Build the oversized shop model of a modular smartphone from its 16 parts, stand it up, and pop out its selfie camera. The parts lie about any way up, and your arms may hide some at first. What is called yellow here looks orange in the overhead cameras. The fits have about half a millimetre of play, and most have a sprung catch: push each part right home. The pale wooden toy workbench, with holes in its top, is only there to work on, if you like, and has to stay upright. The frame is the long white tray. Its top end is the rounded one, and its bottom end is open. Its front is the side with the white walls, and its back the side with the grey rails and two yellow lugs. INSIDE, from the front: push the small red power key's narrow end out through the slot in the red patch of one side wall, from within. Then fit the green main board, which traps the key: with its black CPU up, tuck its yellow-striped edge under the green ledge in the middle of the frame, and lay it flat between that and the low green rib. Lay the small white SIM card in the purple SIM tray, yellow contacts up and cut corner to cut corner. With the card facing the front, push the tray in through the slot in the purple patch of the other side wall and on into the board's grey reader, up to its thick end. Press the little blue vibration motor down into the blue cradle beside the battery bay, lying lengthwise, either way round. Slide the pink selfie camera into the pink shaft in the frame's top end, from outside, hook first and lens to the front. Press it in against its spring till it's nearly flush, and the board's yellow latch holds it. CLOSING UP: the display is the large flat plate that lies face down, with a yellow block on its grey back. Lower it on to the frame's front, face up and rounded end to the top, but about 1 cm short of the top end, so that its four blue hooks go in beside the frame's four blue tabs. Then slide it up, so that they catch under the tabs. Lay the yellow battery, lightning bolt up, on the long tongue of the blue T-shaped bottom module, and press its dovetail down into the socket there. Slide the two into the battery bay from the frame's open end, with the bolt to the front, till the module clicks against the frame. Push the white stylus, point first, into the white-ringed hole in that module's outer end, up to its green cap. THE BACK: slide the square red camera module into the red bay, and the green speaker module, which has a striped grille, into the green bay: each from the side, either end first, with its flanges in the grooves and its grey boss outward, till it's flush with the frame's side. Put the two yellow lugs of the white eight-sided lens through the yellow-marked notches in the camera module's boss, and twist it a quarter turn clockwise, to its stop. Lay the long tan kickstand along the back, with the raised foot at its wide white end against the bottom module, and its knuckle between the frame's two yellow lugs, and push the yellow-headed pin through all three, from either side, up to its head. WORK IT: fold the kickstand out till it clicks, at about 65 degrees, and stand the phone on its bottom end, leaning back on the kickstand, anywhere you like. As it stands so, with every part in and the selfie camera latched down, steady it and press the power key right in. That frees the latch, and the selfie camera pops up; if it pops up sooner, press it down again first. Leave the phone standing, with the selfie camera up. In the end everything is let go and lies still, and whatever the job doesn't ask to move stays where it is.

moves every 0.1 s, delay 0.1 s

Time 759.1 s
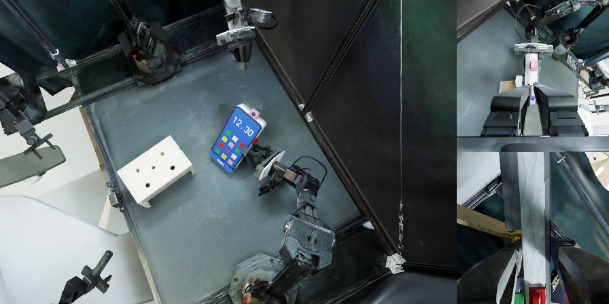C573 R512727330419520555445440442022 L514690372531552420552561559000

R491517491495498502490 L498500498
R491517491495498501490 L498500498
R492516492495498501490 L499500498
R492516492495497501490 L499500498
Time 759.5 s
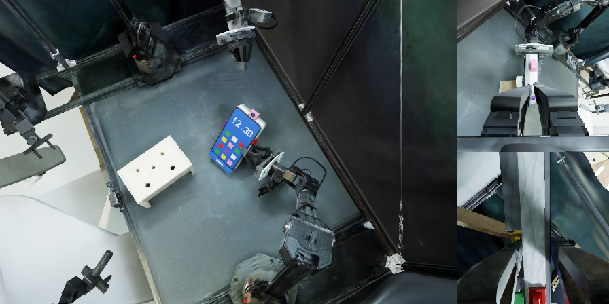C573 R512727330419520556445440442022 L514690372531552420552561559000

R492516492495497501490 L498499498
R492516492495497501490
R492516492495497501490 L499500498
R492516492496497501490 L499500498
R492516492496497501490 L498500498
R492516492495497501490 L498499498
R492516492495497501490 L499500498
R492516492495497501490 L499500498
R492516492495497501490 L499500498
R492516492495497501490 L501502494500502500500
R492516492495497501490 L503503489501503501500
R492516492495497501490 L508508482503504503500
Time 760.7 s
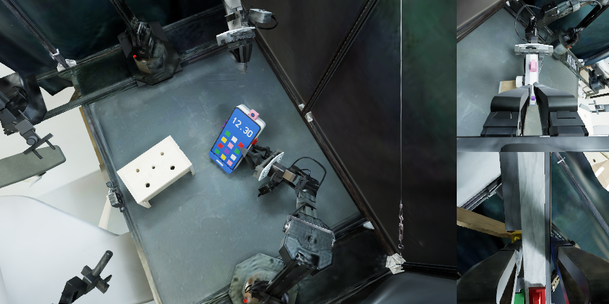C573 R512728330419520555445440442022 L514690372530552420553561559000

R493514493495498501490 L512509476504505504500
R494513493496498501490 L514510473505505504500
R494514493496498501490 L515512472505505504500
R494514493496498501490 L515510471505505504500
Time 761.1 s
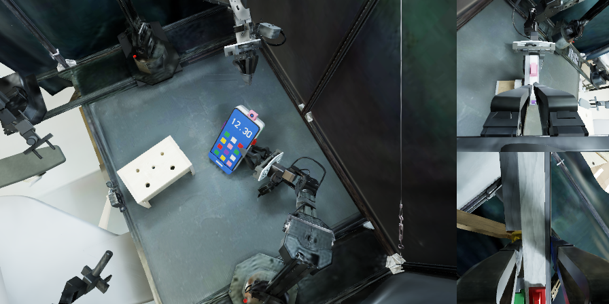C573 R512728329419520555446440441022 L517694364523557421552561559000

R494513494496498502490 L514510474505505503500
R494514493495498502490 L511506479504505502500
R494513494496498501490 L509505483503504502500
R495513494496499501490 L508504486503502502500
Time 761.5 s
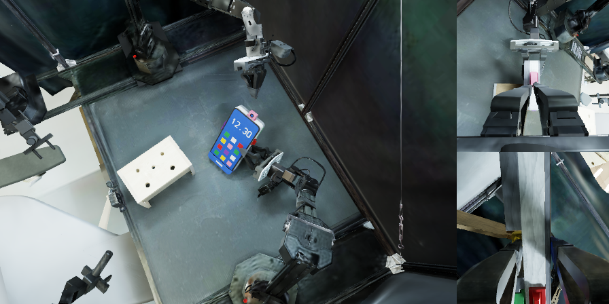C573 R511728329419520555446440441022 L522699356515562423553561560000

R495514494496499501490 L507503488502502501500
R494512494496498501490 L505501488502503501500
R494513493496498501490 L505500490
R494513494496498501490 L504499491
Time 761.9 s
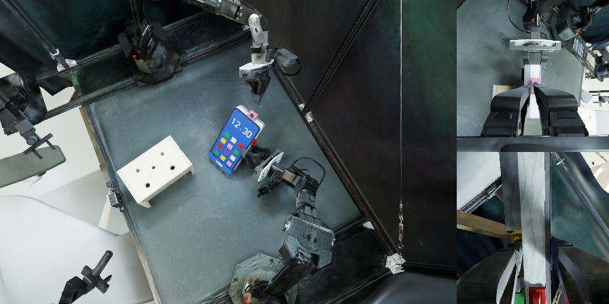C573 R511728329419520555446440442022 L524701352511565425553560560000

R494513494496498501490 L503499491501501500500
R494513493496498501490 L504498491501501500500
R494514493496498501490 L503499492
R494513493496498501490 L502497494
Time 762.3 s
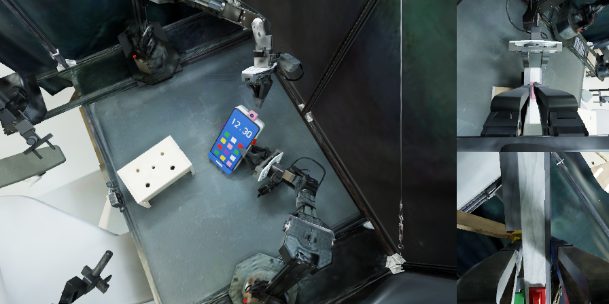C573 R511728329419520555446440442022 L525702350510566425552560560000

R494513494495498501490 L501496496
R495513494496499501490 L501496497
R495513494496498501490 L500496497
R494514493496498501490 L500496497
R495513494496498501490 L501495497
R495513494496498501490 L500496497
R495514493496498501490 L500497497
R494513494496498501490 L500495497
R494513494496498501490 L500496497
R494513494496498501490 L501496497
R495513494496498501490 L500496498
R494513494496498501490 L501496498
R495513494496498501490 L501497498
R495513494496498501490 L500497497
R494513493496498501490 L501495498
R495513494496498501490 L500497498
R495513494496499501490 L500496497
R495513494496498501490 L501495498
R495513494496498501490 L499496498
R495513494496498501490 L497496497
R495513494496498501490 L495499497
R495513494496498501490 L491500496
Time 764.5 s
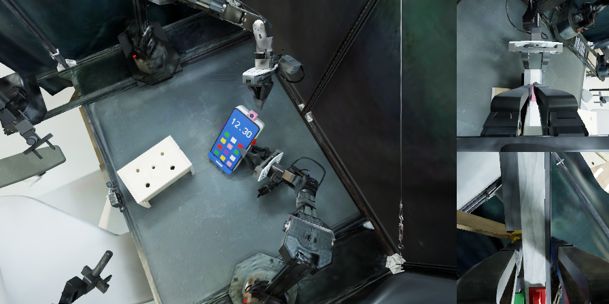C573 R511728329419520555446440441022 L525703349510566426552560560000

R495513494496498501490 L491500496
R494513494496498501490 L492499495
R494513493496498501490 L493500495
R495513494496498501490 L493500495
